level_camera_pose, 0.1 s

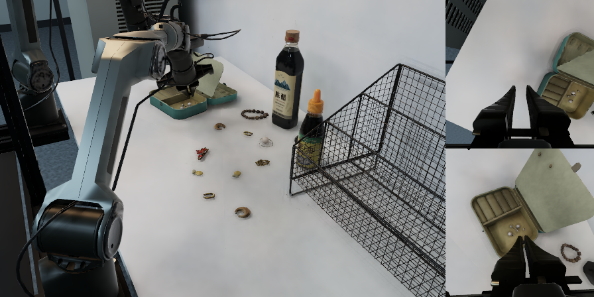R -90 441 991, 8 84 54, 96 -21 18, 6. L -225 417 1150, 12 98 13, 88 -4 -48, 19. Camera 507, 0 53 85, 100 0 0
R478610498508584554596479518006 L444604538512598513588496452019

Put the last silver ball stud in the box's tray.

R476610505507581558597480516001 L444604538512598513588496452018
